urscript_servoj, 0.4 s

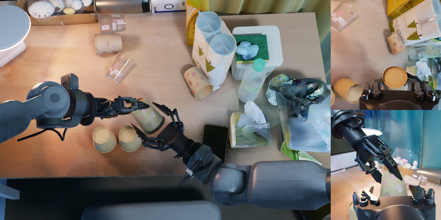R joints 7 37 -96 112 58 28 30, 458 -7 193, 68 69 -25, 71 -71 0, 84. L joints -27 -44 86 -97 -149 24 -13, 474 5 197, 18 -68 -71, -2 -73 68, 57. Camera 111 -51 1336, 30 -1 -95, -4 -100 0
servoj([0.1268, 0.6374, -1.6819, 1.9630, 1.0207, 0.4847, 0.5246]) # right
rq_move(17) # right
servoj([-0.4693, -0.7749, 1.4951, -1.6920, -2.6092, 0.4163, -0.2345]) # left
rq_move(94) # left

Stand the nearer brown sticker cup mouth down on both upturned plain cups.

servoj([0.1006, 0.5459, -1.6712, 2.0151, 0.9741, 0.4742, 0.5038]) # right
rq_move(15) # right
servoj([-0.4689, -0.7708, 1.4957, -1.6965, -2.5999, 0.4105, -0.2316]) # left
rq_move(111) # left
